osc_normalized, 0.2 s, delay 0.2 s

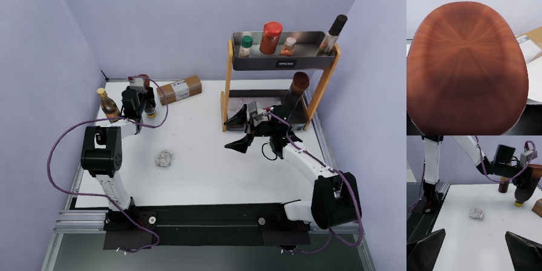R 266 -71 242, 1 100 -1, 100 -1 -1, 94. L 544 285 139, 98 -6 -19, -6 -100 0, 60. Camera -161 19 949, 51 0 -86, 0 -100 0

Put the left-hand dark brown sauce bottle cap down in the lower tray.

[0.000, 0.000, 0.000, 0.000, 0.000, 0.000, -1.00, -0.039, -0.024, 0.036, -0.010, 0.020, -0.041, 0.60]
